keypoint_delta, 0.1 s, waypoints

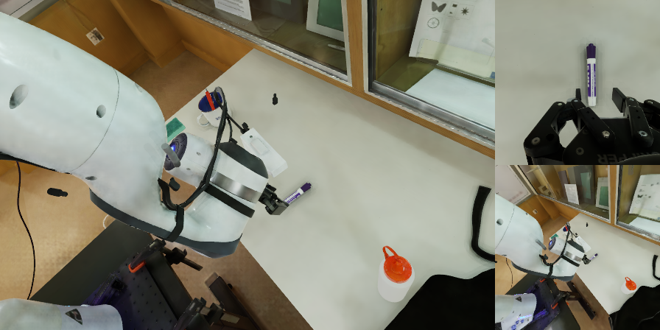R -145 646 343, 29 94 16, 52 -1 -86, 54. Camera 700, -28 78 56, 94 33 0

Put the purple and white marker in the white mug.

R503521502497498508498502498
